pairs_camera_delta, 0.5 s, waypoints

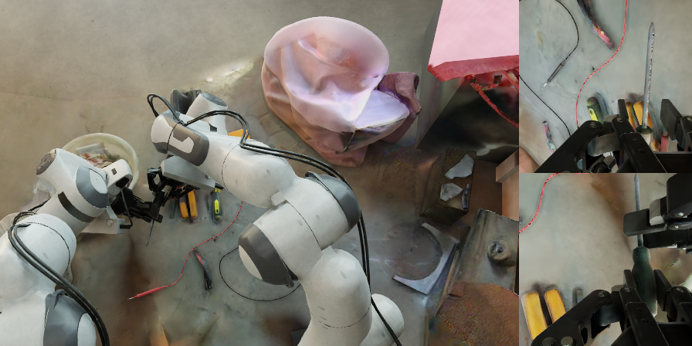R -277 75 1241, -49 74 46, -86 -32 -40, 24. L -291 124 1223, 50 43 75, -84 3 54, 37. Camera 1315, 0 -40 -92

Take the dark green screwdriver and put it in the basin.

R: position x=+0 y=+0 z=+0 rotation rx=+0.0 ry=+0.0 rz=+0.0 grip=-14 | L: position x=+0 y=+0 z=+1 rotation rx=+0.1 ry=-0.1 rz=+0.0 grip=-37
